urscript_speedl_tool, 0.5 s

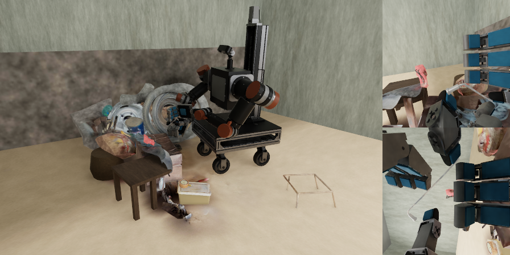R -186 670 1859, -52 -46 -73, -18 -77 61, 0, tips -98 -74 129, -81 -83 112, -50 -88 92, -27 -104 89. L -138 611 1814, -67 20 -72, -72 -39 57, 31, tips -100 67 135, -97 111 133, -68 124 130, -41 136 123. Camera 1035, 0 34 94, 100 0 0

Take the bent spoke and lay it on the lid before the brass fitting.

speedl(in_tool([0.000, 0.000, 0.000, 0.00, 0.00, 0.00]), a=5) # right
rq_move(254) # right
set_thumb([0.000, 0.000, 0.000]) # right
set_index([0.000, 0.000, 0.000]) # right
set_middle([0.000, 0.000, 0.000]) # right
set_ring([0.000, 0.000, 0.000]) # right
speedl(in_tool([-0.007, 0.009, -0.010, 0.01, -0.01, 0.01]), a=5) # left
rq_move(206) # left
set_thumb([0.001, 0.005, -0.003]) # left
set_index([0.006, -0.009, -0.006]) # left
set_middle([0.004, -0.007, -0.004]) # left
set_ring([0.004, -0.008, -0.006]) # left
